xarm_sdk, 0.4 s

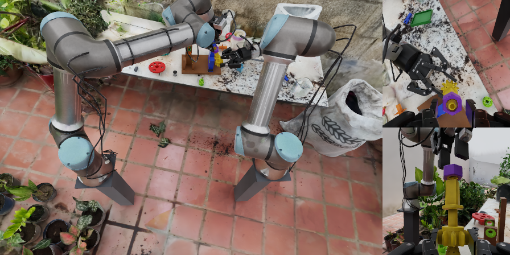R 524 -203 123, -31 95 -8, 95 31 0, 45. L 510 -159 241, 10 -33 -94, -76 58 -29, 44. Camera -341 3 944, 49 -4 -87, -4 -100 2
right.set_servo_cartesian([523.8, -203.2, 122.9, 177.2, -85.2, 110.8])
right.set_gripper_position(435)
left.set_servo_cartesian([509.5, -158.6, 240.6, -163.0, -11.4, -130.6])
left.set_gripper_position(427)

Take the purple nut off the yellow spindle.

right.set_servo_cartesian([523.8, -203.2, 123.2, 178.2, -85.3, 109.8])
right.set_gripper_position(50)
left.set_servo_cartesian([511.2, -163.1, 224.2, -163.2, -11.4, -130.0])
left.set_gripper_position(39)
